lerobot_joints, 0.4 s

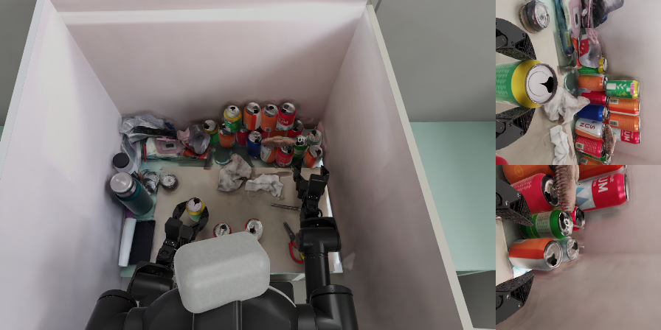R joints 5 -7 -1 -106 -12 27 -13, 554 -313 101, 91 -19 -38, -21 -98 0, 72. L joints 32 6 -8 -130 -4 28 -10, 398 118 106, 86 -31 -41, -34 -94 0, 62. Camera 35 -42 1292, 40 -2 -92, -2 -100 1
{"right_j1.pos": 5.2, "right_j2.pos": -6.6, "right_j3.pos": -1.4, "right_j4.pos": -106.3, "right_j5.pos": -12.4, "right_j6.pos": 26.8, "right_j7.pos": -12.9, "right_grip.pos": 78, "left_j1.pos": 31.9, "left_j2.pos": 5.9, "left_j3.pos": -7.9, "left_j4.pos": -130.3, "left_j5.pos": -3.6, "left_j6.pos": 28.0, "left_j7.pos": -9.9, "left_grip.pos": 67}

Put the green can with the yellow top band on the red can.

{"right_j1.pos": 5.2, "right_j2.pos": -6.6, "right_j3.pos": -1.4, "right_j4.pos": -106.3, "right_j5.pos": -12.4, "right_j6.pos": 26.8, "right_j7.pos": -12.9, "right_grip.pos": 78, "left_j1.pos": 30.0, "left_j2.pos": 10.9, "left_j3.pos": -8.7, "left_j4.pos": -149.6, "left_j5.pos": 2.4, "left_j6.pos": 48.3, "left_j7.pos": -5.0, "left_grip.pos": 59}
